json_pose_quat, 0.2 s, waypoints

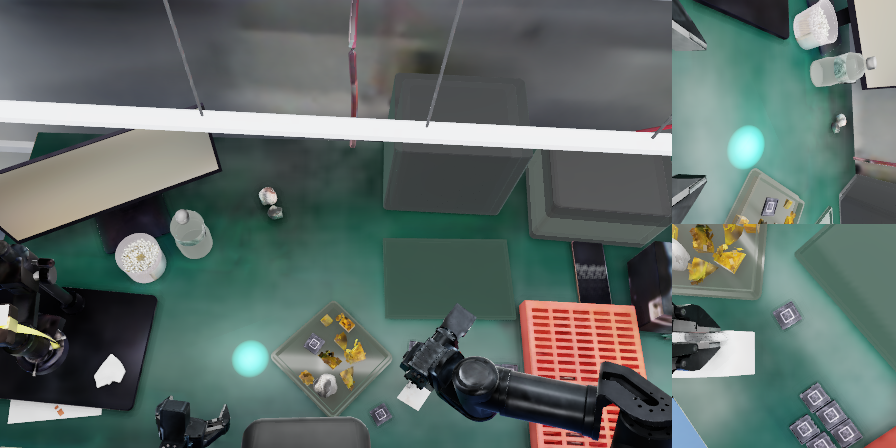R 295 -219 126, 0 0 -100, -64 -77 0, 9. L 249 234 103, 79 -12 -61, -15 -99 0, 107. Camera 64 -28 1383, 42 -2 -91, 0 -100 2
{"right": {"position": [0.295, -0.219, 0.126], "rotation": [0.002, -0.939, 0.343, 0.001], "gripper": 0.009}, "left": {"position": [0.249, 0.234, 0.103], "rotation": [0.033, 0.894, -0.067, 0.442], "gripper": 0.107}}

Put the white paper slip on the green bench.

{"right": {"position": [0.281, -0.250, 0.106], "rotation": [-0.002, -0.940, 0.342, 0.000], "gripper": 0.000}}
